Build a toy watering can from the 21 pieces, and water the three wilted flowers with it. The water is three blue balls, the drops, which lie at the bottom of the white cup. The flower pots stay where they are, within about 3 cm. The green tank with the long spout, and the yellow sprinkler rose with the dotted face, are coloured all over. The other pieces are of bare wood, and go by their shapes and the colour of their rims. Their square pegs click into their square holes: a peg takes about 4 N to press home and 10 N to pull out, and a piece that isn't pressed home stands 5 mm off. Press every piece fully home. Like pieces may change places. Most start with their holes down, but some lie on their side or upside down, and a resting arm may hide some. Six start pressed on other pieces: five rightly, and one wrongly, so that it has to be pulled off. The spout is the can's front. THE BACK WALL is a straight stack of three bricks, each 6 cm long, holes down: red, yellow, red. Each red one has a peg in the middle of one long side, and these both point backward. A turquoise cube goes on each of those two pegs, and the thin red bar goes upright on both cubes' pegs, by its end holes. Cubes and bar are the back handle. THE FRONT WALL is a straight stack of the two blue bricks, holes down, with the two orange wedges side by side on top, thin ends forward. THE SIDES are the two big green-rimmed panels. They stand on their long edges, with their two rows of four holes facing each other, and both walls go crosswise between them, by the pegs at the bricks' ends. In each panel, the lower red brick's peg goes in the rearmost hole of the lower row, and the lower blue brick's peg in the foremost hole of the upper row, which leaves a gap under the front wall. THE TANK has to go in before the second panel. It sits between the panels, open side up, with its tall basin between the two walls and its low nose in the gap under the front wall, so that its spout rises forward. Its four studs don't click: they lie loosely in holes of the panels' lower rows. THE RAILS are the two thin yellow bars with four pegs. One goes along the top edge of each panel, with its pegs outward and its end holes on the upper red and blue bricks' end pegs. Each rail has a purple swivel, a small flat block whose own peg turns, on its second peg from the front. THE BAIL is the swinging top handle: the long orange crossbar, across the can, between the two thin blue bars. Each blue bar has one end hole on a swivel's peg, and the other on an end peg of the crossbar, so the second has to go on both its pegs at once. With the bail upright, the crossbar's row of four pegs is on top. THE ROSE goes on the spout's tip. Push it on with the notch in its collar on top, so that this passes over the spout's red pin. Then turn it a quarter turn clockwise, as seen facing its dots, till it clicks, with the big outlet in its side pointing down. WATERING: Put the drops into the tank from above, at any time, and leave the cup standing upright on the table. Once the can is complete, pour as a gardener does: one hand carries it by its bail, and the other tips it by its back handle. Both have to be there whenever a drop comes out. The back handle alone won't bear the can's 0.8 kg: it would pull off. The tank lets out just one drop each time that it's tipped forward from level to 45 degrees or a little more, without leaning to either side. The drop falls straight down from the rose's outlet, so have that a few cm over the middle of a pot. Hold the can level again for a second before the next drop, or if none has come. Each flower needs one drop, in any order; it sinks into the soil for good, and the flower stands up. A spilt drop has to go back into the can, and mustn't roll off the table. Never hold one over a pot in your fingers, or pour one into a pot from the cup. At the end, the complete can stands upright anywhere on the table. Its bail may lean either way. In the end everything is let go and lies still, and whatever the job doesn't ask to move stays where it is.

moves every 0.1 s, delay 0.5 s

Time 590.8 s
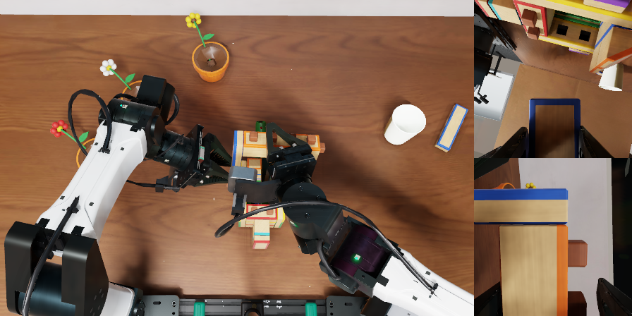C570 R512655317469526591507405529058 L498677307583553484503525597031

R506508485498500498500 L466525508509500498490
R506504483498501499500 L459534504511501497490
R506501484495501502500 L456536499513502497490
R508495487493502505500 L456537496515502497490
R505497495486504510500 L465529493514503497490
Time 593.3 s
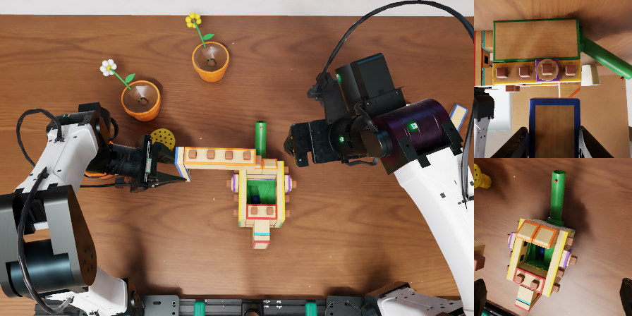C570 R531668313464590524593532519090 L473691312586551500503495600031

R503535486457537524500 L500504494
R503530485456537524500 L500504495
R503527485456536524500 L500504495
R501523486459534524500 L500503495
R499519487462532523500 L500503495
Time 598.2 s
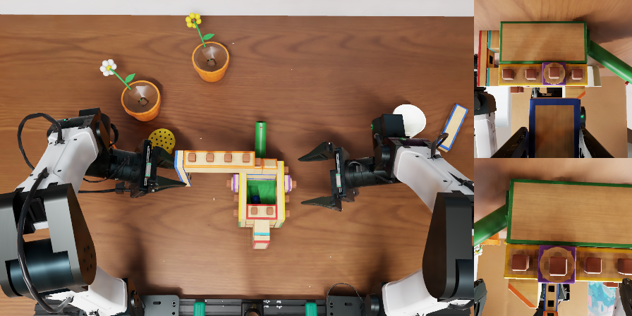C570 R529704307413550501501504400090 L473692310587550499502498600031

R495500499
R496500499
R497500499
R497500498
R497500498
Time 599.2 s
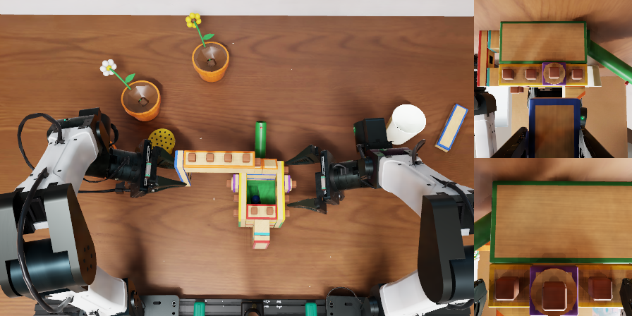C570 R523707306413549501499500400090 L473692310587550499502498600031

R498500499
R498500499
R498500499
hold
R500500499500500499460
R500500499500500499460
R500500500500500499460
R500500499500500499460
R500500500500500499460
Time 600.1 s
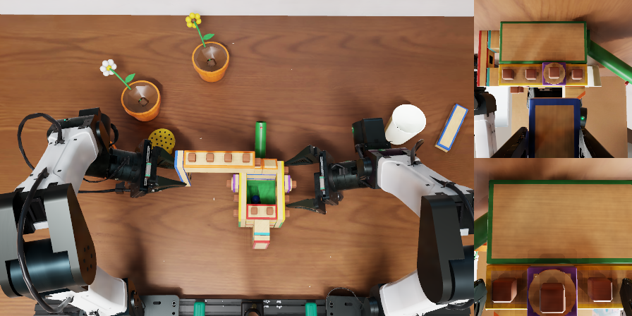C570 R522707306413549500500500400090 L473692310587550499502498600031

hold
hold
hold
hold
L503502500
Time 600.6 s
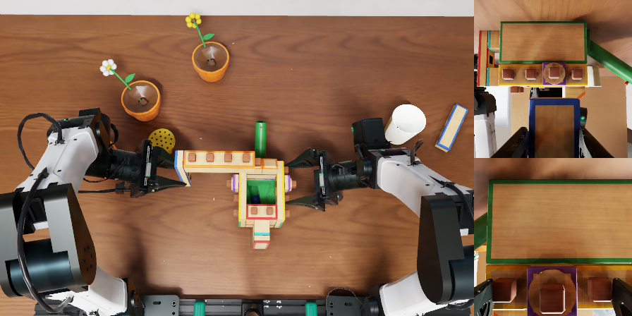C570 R522707306413549500500499400077 L473692310587550499502498600031

L506504501500501501490
L512507501
L517509501498502502490
L521510499497503502490
L521510499496503502490
L520511499495502502490
L520512499495502502490
L520514499495502502490
L520516498494502503490
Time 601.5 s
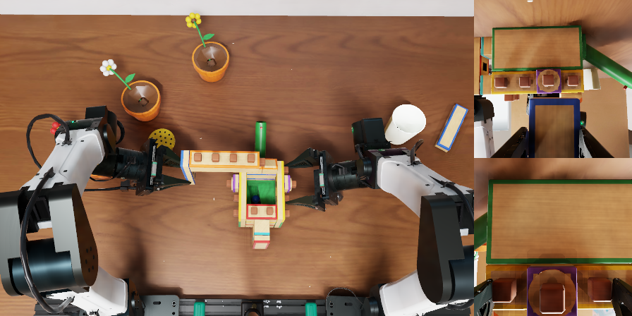C570 R522707306413549500499499400077 L477695312586551499504495600031

L517516496493501503490
L515515493493500503490
L510514493494500503490
L508512493495500503490
L505509495496500502490
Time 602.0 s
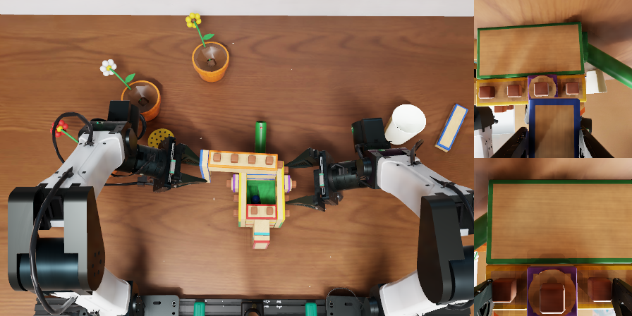C570 R522706306413549500499499400077 L484698313585552497507494600031

L504508495497500502490
L503506497498501502490
L503505497498501502490
L503505498
L502505498
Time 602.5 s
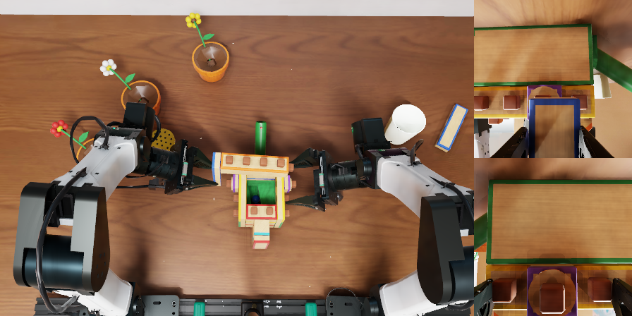C570 R522706306413549500499499400077 L489701312585552495507498600031

L502504498
L502504498
L502504498
L502505498
L502505498
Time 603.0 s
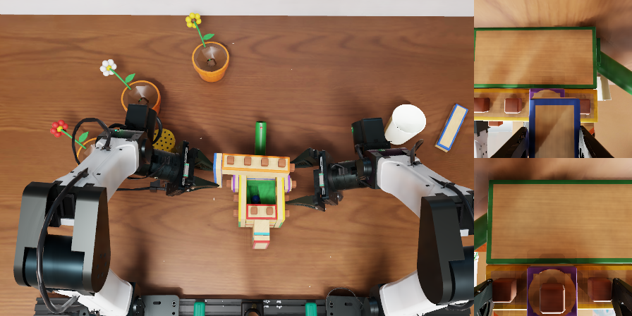C570 R522707306413549500499499400077 L490701312585552495506499600031

L501504498
L501504499
L501504499
L501504499
L501504499
L501504499
L501504499
L500503500
L500503500
L500502500
L500502500
hold
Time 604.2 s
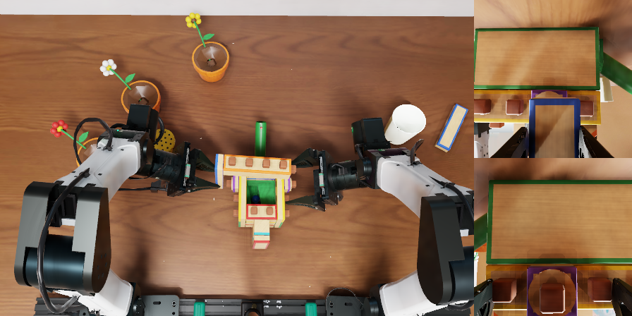C570 R522707306413550500499499400077 L490702311585553494507499600031

hold
hold
hold
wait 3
L500501501
L499502501
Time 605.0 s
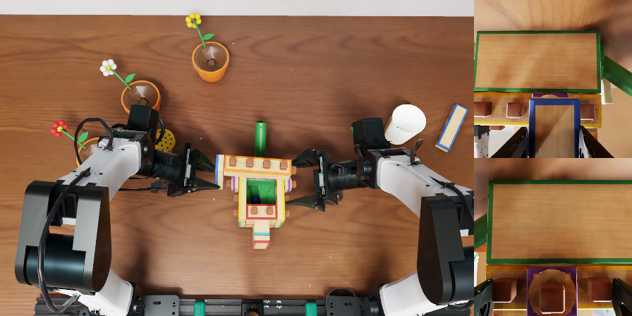C570 R522707306413550500499499400077 L490702311584554494507500600031

hold
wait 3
L501500500501501501490
L503500498
L504499497501502501490
L505499496501503500490
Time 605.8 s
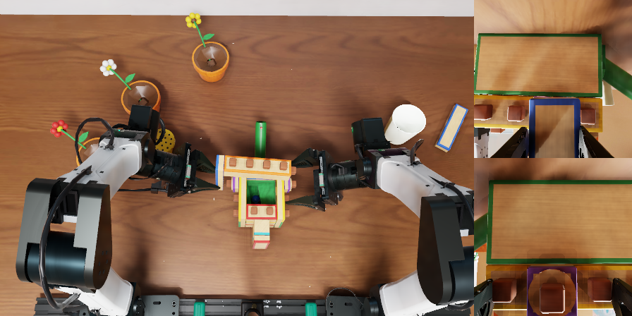C570 R522707306413550500499499400077 L490703311584554493507501600031

L505498496
L505497497
L505496497500502498490
L506495497500502498490
L506495497500502498490
L505495497
L505495497500502498490
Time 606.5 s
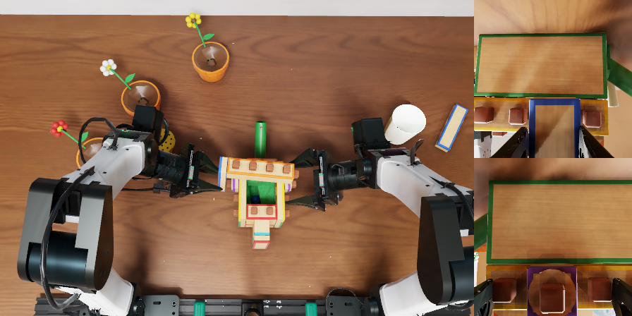C570 R522707306413550500499499400077 L492703310583554492510500600031

L506495498500502498490
L506495498501502498490
L506495498501502497490
L505495497
L505495497
L505495497
L506495497
L505495497
L505495497
L505495497
L505495497
L505495498
L505495498
L506494497500502497490
L506493497500502497490
L504491498500501496490
L505489497500501495490
L506487497500502494490
L507485496500502493490
L507486496500502493490
L507486496500501493490
